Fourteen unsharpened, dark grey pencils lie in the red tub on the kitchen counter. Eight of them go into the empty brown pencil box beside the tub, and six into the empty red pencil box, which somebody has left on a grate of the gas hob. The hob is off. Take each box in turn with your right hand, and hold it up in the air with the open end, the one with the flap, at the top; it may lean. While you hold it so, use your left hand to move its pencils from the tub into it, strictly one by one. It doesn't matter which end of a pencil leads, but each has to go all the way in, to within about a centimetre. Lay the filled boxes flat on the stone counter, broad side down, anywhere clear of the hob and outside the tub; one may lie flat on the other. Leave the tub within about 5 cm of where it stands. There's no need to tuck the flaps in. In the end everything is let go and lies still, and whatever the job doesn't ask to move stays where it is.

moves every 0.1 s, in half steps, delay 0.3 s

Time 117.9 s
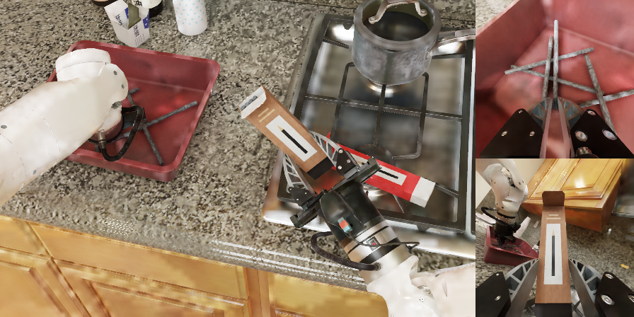C553 R510674388448474581578447533046e590628306 L424711422481587546596507527008e419619317

L502500500500500500495
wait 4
L502484498
L502470498
L506448498500506504494
L506438494498512508494
L510434492499522516494
L506440490499526524494
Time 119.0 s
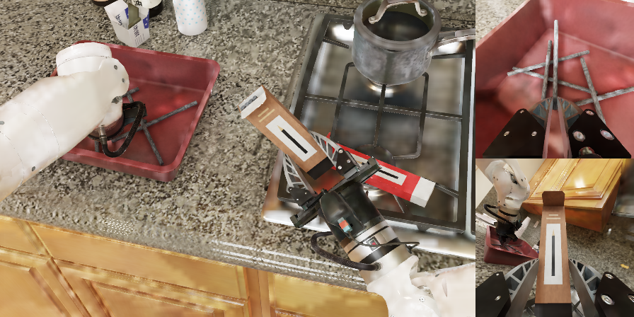C553 R510674388448474581578447533046e590628306 L425707422481587546596507526006e419617317

L511446485497530526494e489474485
L515448485497532526494e491476484
L519448487497532524494
L519448487497532524494
L517448485497532524494
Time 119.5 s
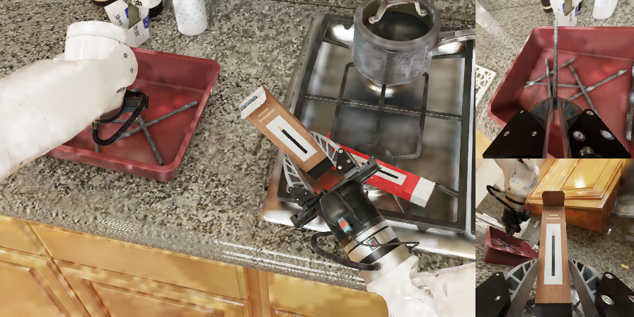C553 R510674388448474581578447533046e590628306 L428691420476583550597525505006e417609313

L519448483497532526494
L517450483497530526494
L519452483495530524494e513454477
L521452483495532524494e519448473
L517446483497532528494
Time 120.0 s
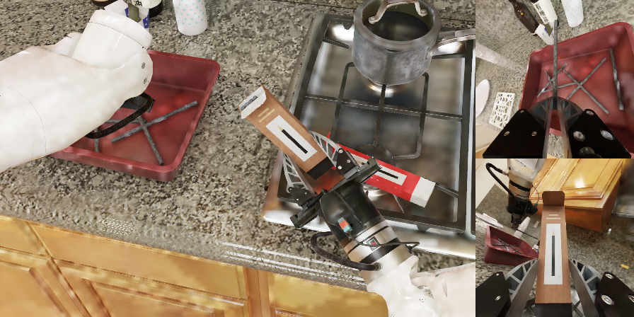C553 R510674388448474581578447533046e590628306 L432678417472578556586546478006e417601309

L515452481497530528494
L521452481497530526494
L523452481497532524494e524450465
L523452483497532524494e534442458
L517448483497530528494
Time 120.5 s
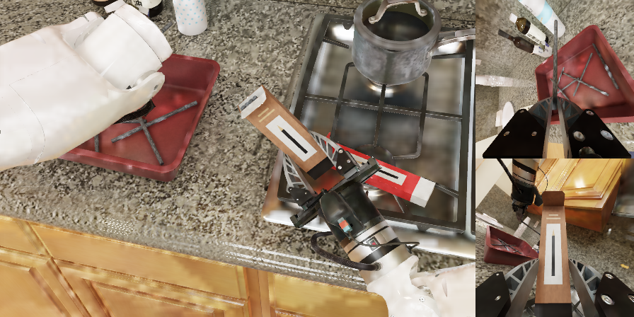C553 R510674388448474581578447533046e590628306 L437666413471574561566562457006e419592304

L515452481497528528494
L521452481497530526494
L521452481497530524494e542452450
L521452481497530526494e546454448
L517448483499530528494
